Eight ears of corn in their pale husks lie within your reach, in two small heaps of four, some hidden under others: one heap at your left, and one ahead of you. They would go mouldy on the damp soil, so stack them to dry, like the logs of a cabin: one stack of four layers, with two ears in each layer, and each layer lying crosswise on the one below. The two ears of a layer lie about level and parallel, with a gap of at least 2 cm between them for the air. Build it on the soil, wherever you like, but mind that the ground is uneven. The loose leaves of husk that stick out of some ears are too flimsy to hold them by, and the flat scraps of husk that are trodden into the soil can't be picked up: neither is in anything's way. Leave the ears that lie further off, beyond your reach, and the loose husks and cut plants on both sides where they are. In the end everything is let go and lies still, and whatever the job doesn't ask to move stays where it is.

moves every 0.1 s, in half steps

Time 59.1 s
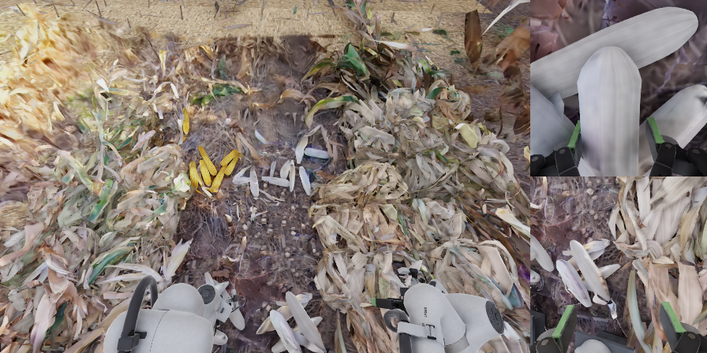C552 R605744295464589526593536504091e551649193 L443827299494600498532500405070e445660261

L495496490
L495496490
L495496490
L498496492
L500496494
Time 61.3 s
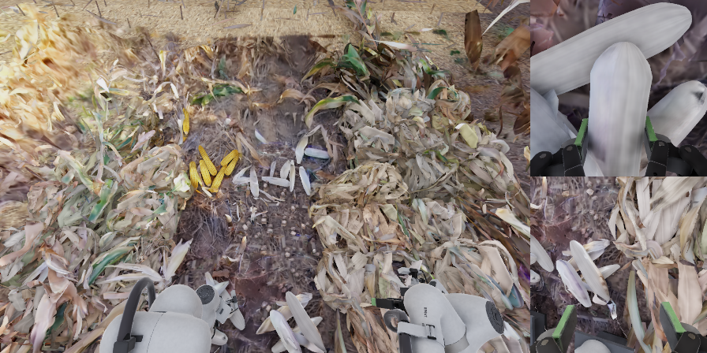C552 R605744295464590526593536504091e551649193 L442827297494600497532499405061e444659259

L500466502
L508440504
L515418509504498500490
L555406511506494496490
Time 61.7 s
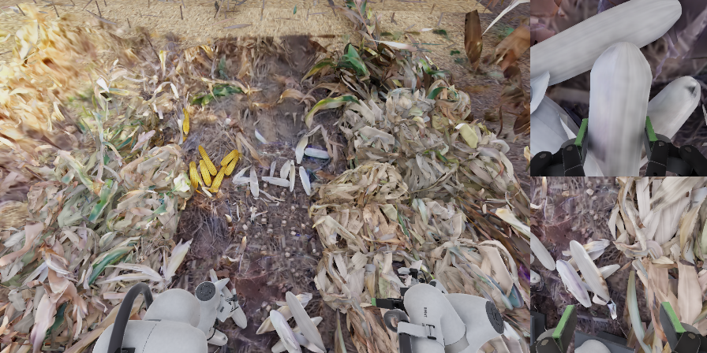C552 R605744295464590526593536503091e551649193 L443821298493600495532497405061e444656254

L593400509508490494490
L637410506510488491490
L665420505509486489490
L677434504507484490490
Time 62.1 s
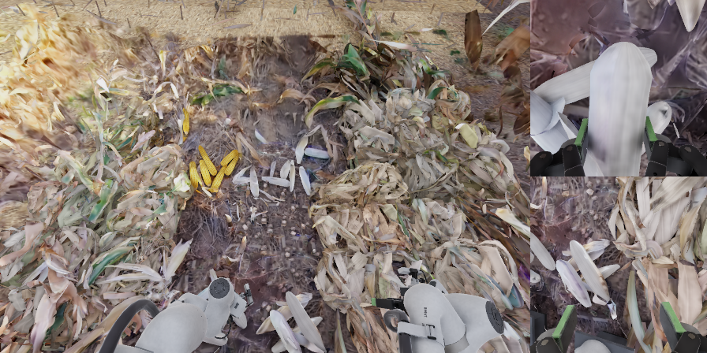C552 R605744295464590526593536503091e551649193 L462810299496600498536499407061e444651241

L679444510507484490490
L679452518505482490490
L682458524505482490490
L682464526505482490490
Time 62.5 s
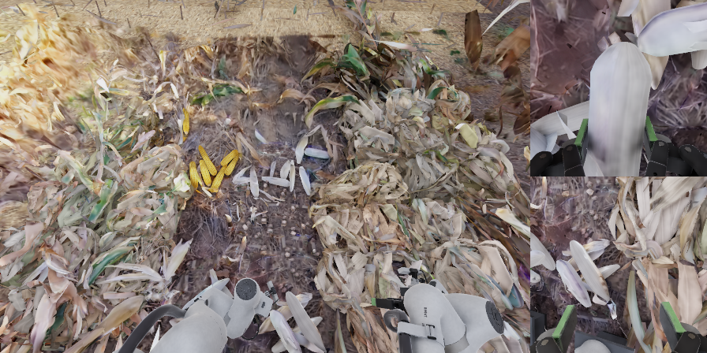C552 R605744295464590526593536503091e551649193 L489802299500600501542501409061e449650236

L684470528505482490490
L686480528503482490490
L686490530501482490490
L670504531501484490490
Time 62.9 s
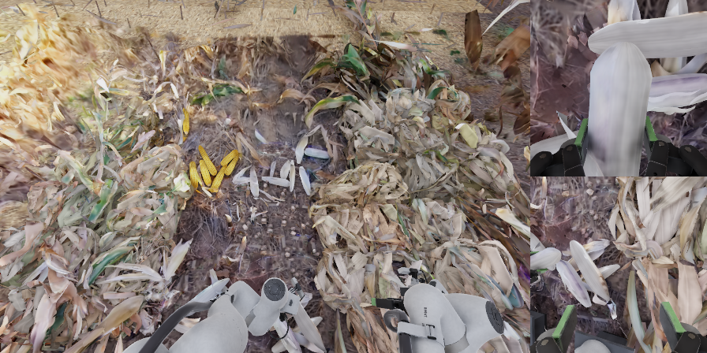C552 R605744295464590526593536503091e551649193 L516797301505600504548501413061e455652238

L654516531502486492490
L608538530500490494490
L572552528500492498490
L540546526500494498490
